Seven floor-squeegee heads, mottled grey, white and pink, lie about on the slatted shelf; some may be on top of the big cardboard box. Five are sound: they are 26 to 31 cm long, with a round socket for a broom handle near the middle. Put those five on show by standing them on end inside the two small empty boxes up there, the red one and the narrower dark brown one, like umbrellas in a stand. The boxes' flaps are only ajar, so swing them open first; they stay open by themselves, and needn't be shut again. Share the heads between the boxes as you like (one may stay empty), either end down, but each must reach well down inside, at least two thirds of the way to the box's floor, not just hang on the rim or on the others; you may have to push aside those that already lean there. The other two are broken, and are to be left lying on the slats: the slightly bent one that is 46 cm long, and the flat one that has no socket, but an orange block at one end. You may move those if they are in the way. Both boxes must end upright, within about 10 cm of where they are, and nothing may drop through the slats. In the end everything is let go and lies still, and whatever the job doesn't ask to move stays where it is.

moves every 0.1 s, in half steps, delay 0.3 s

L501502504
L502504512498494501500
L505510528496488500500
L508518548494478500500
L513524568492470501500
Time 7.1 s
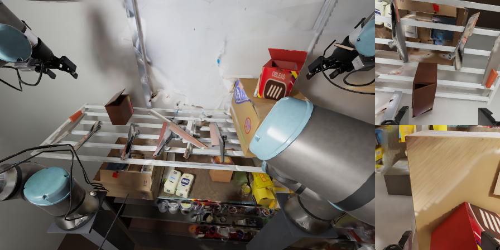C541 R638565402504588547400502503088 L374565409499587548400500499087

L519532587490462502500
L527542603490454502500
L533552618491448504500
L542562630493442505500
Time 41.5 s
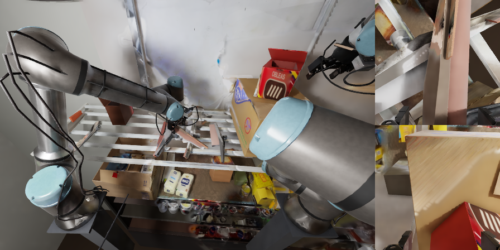C541 R638565402504588547400502503088 L489655422500600500436500423087

L497514499
L497514497
L497512497
L497512497
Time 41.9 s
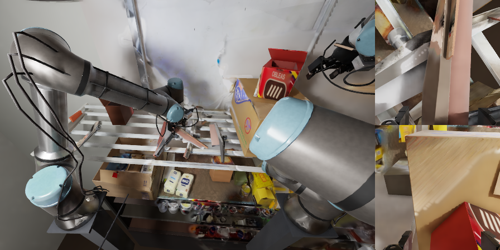C541 R638565402504588547400502503088 L489657422500600500436500423087

L499510498
L499510498
L499510498
L497510499
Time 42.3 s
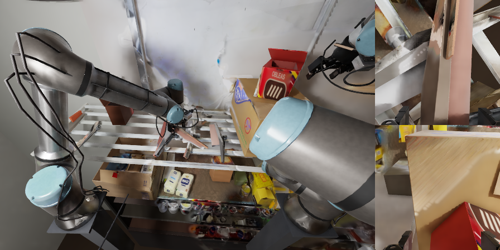C541 R638565402504588547400502503088 L489658422500600500436500423087

L497510499
L497510499
L497510499
L497510499
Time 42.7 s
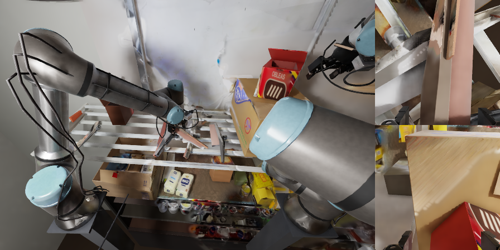C541 R638565402504588547400502503088 L489659422500600500436500423087

L497510499
L497508499
L497506499
L497504499
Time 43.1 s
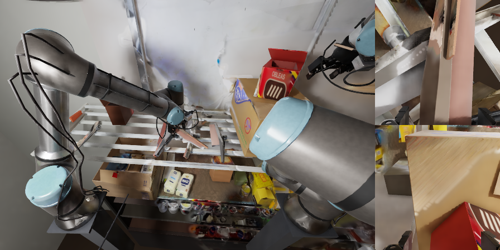C541 R638565402504588547400502503088 L489660422500600500436500423087

hold
hold
hold
hold
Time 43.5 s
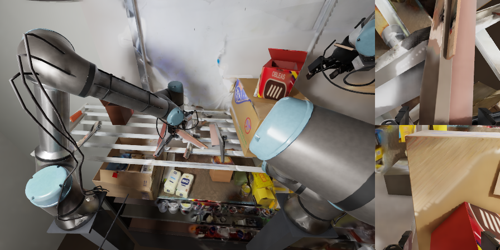C541 R638565402504588547400502503088 L489661421500600500436500423087

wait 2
L502498499499500498460
L502498499499500498460
L502498499499500498460
hold
L500500500500500500460
L500500500500500500460
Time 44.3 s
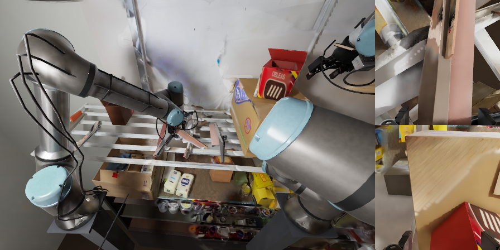C541 R638565402504588547400502503088 L489661421500600500436500423081

L499506498500500500460
L500506500500500500460
L500506500500500500460
L500494500
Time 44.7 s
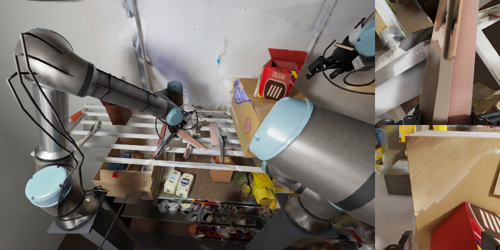C541 R638565402504588547400502503088 L489660421500600500436500424055

L500482500
L499470498
L499458498
L502450499
L503448501
L503446501
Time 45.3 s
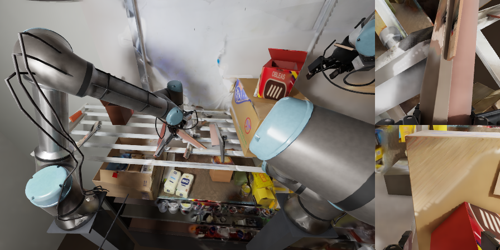C541 R638565402504588547400502503088 L489658420500600500436500424055

L501458502
L501470502
L501482502
L501490502
